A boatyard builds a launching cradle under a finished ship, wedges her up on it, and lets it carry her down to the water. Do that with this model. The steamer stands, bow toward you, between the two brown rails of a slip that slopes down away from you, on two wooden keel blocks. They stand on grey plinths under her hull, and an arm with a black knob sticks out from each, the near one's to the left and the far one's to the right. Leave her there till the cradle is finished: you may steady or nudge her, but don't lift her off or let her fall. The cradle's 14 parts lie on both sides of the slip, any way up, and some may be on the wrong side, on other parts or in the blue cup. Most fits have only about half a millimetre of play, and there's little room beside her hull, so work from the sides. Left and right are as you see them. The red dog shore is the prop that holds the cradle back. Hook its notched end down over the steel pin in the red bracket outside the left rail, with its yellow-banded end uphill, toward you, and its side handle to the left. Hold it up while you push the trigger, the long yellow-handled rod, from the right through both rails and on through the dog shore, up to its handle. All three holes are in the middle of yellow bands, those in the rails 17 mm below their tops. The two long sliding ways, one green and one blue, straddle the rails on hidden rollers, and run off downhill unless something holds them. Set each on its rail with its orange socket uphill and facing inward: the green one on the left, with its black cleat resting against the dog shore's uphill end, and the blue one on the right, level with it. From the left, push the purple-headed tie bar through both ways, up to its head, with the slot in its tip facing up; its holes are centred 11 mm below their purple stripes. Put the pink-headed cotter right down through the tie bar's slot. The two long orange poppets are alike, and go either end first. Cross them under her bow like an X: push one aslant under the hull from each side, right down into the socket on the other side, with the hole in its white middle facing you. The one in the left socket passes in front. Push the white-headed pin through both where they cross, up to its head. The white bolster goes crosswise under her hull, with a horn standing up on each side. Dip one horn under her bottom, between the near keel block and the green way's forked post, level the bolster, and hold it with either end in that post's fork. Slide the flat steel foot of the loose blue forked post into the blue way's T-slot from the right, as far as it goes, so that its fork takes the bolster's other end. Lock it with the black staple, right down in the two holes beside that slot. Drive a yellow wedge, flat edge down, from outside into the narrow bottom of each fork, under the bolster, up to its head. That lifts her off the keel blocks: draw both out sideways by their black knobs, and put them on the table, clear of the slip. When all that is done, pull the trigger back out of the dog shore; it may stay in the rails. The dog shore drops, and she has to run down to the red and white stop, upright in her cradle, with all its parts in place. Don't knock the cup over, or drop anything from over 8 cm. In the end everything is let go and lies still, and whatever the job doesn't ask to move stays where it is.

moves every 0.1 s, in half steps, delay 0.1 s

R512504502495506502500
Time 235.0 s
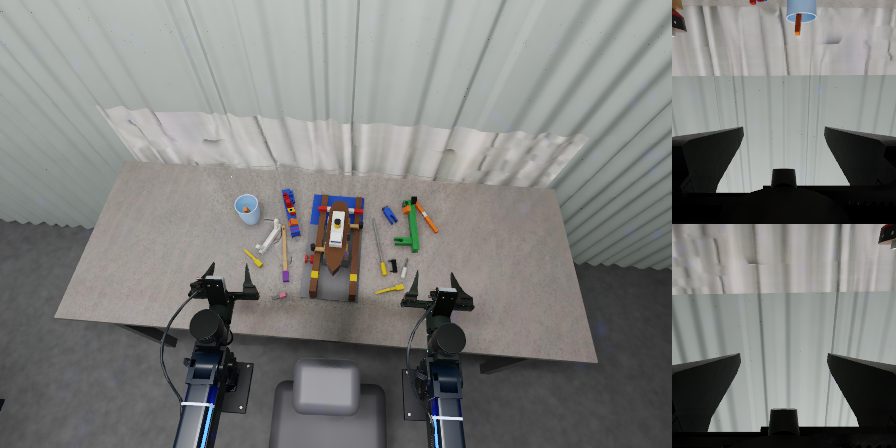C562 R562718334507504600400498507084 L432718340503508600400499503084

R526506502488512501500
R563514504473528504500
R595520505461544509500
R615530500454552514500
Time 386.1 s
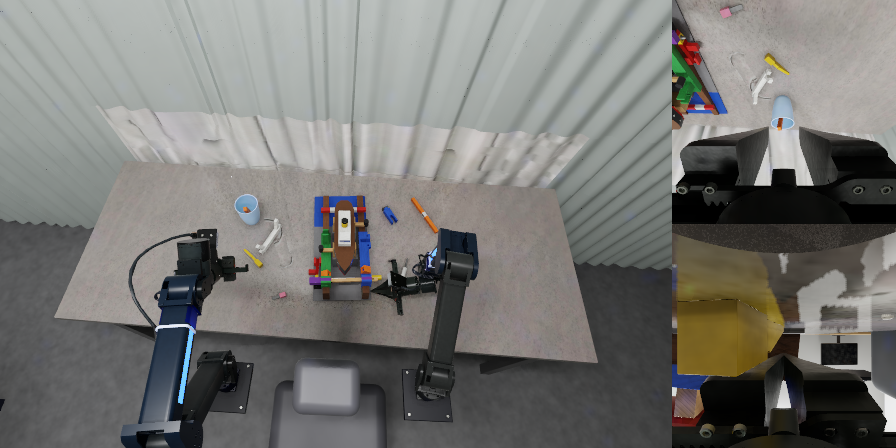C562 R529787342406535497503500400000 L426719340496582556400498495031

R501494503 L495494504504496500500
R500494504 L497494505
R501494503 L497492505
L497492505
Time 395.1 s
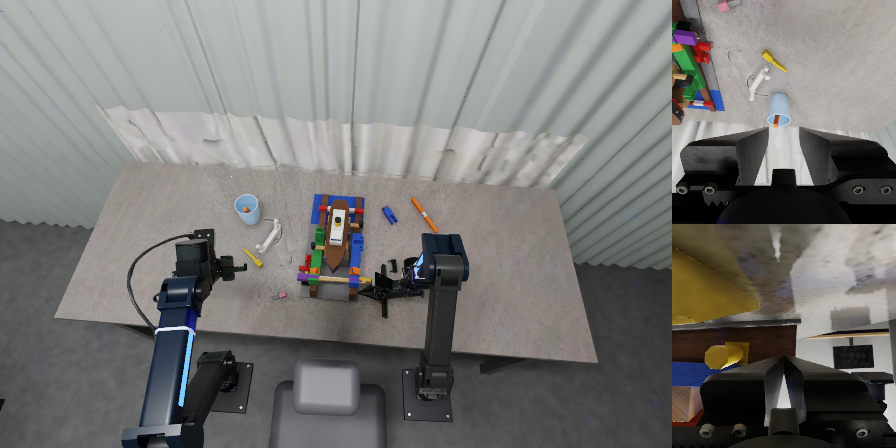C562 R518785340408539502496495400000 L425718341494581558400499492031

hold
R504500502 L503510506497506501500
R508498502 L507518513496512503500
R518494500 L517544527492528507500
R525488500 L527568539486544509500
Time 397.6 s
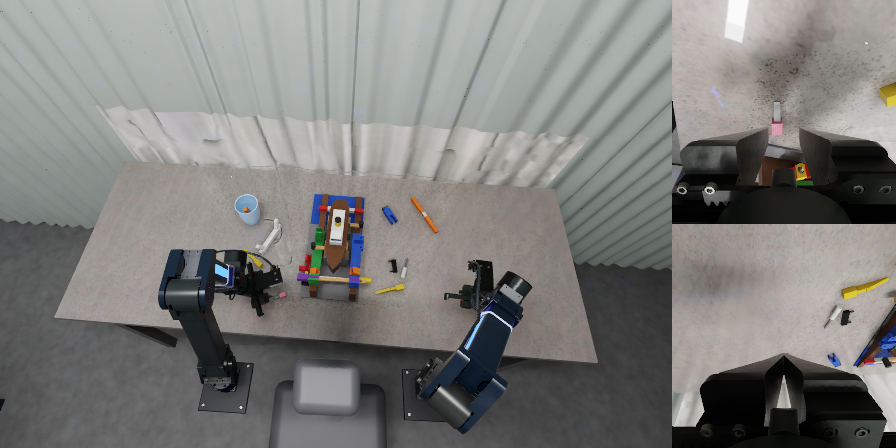C562 R592745328500587549402491516000 L448783341540590514471498596031

R583424438500576487500 L507502488
R578422430501576485500 L505502491
R566422427504572484500
R556424425506568485500
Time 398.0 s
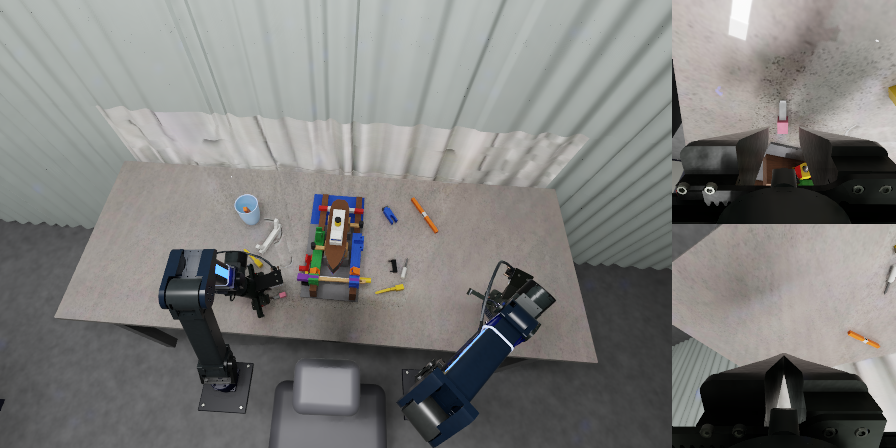C562 R606731317529586543418499558000 L449783339542590513472499596031

R540434433505558487500
R534442441505552487500
R524458459504536488500
R518468471503526490500
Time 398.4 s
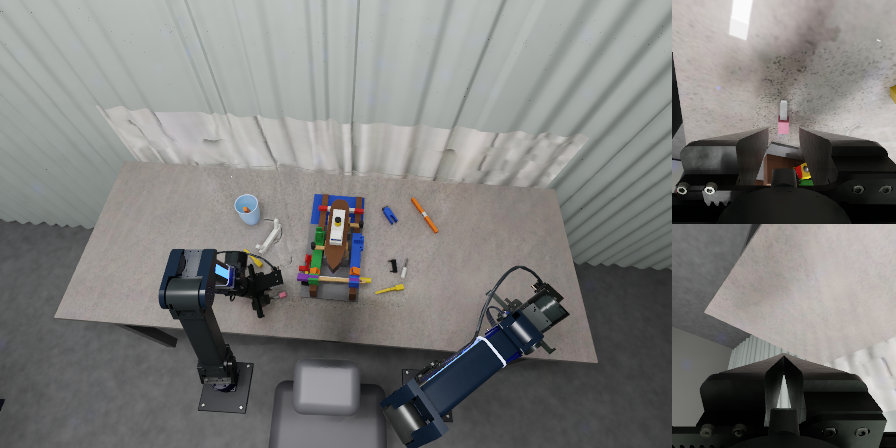C562 R611721306546582533441501581000 L449783339542590513472500596031

R512480486502514492500
R513484493501508494500
R512486495501504494500
R511486497501504494500
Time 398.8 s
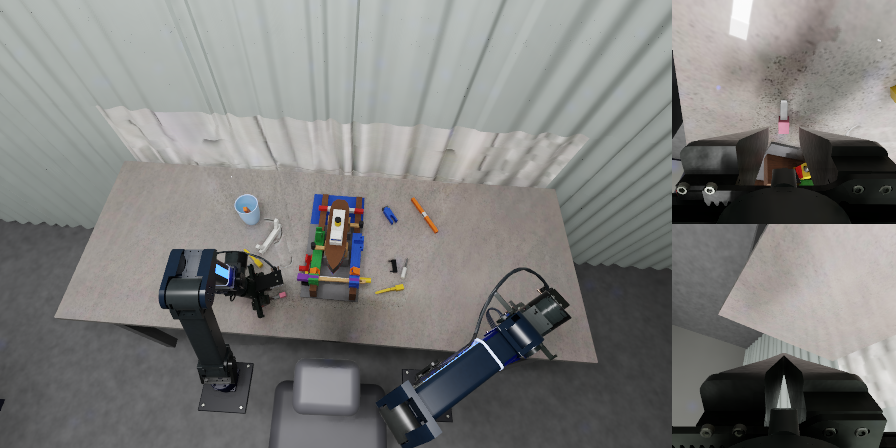C562 R612720303549582530447501585000 L449783339542590513472500596031

R510486498502504492500
R512486499502502492500
R511488501501502494500
R507494499
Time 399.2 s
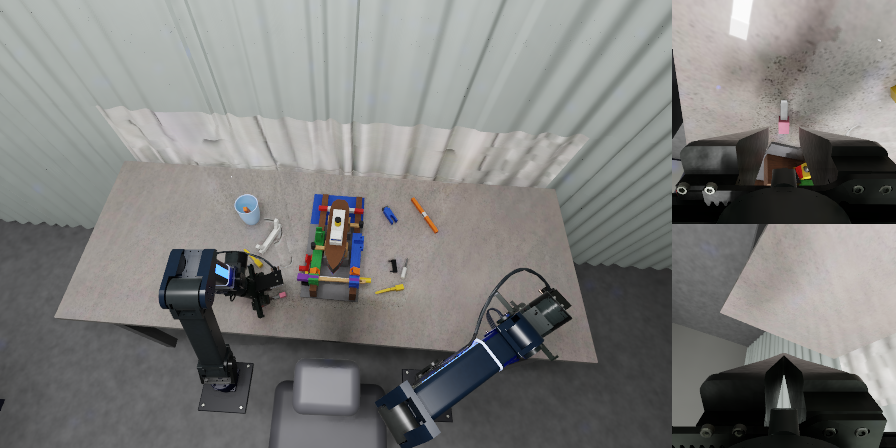C562 R613718303550581530448501585000 L449783339542590513472500596031

R503496499
hold
hold
L502506501
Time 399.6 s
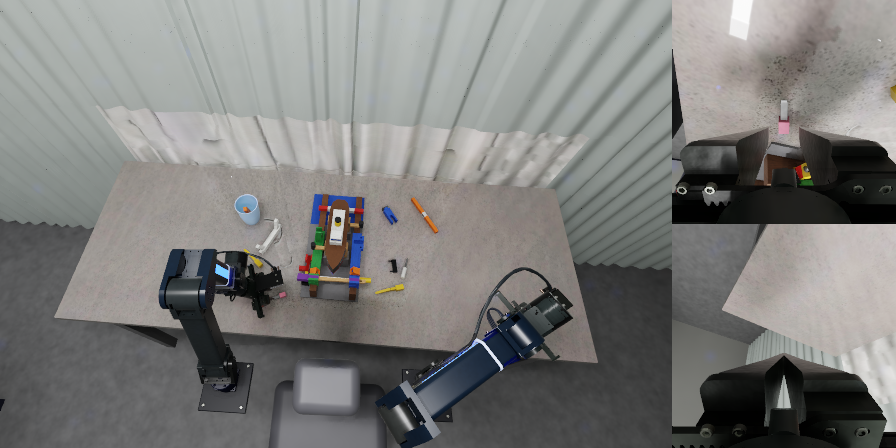C562 R613718303551580530448502585000 L449783339542590513472500596031

L504514502
L506528506
L507540508
L507538508
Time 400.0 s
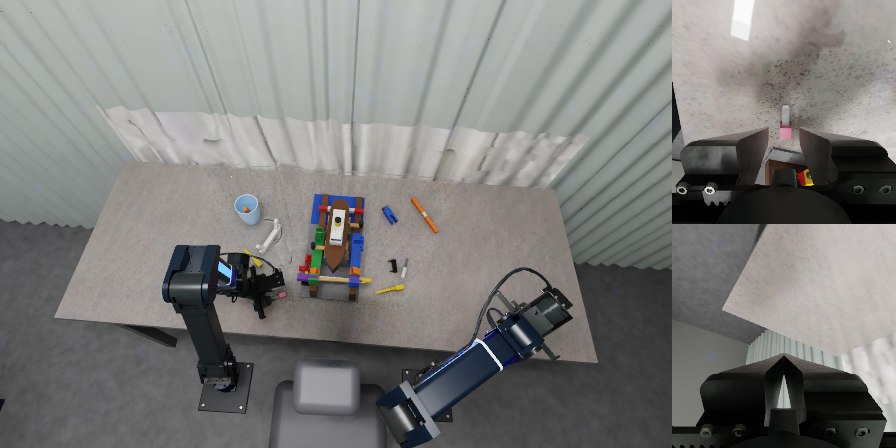C562 R613718303551580530448502585000 L450786339542590512473500596031

L507532508
L504520509
L501512507
L498504504
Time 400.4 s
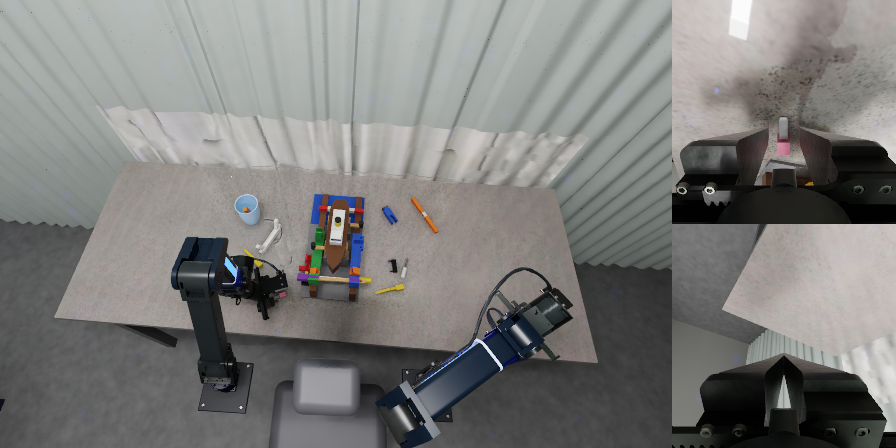C562 R613718303552580530448502585000 L451792340543590512473500596031

hold
L496500503500498500469
L498500504500498500469
L497502501500498500482
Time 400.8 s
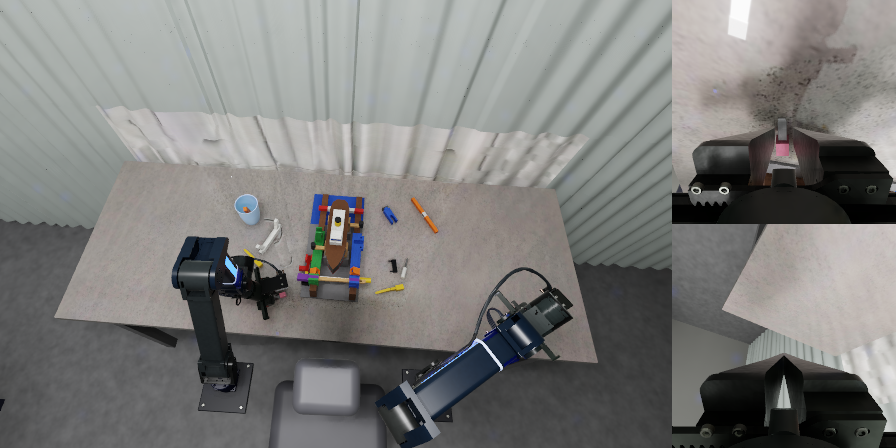C562 R613718303552580530448502585000 L451792340543590513473499596013

L498502499500498500493
L498502499500498500493
L498502499499500502493
hold
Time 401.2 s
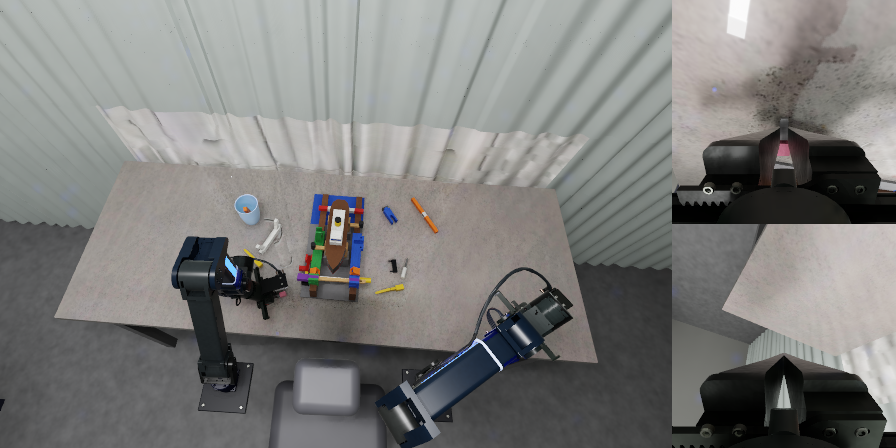C562 R613718303552580530448502585000 L451792341543589513472499596008

hold
hold
hold
L497492501
L499484502
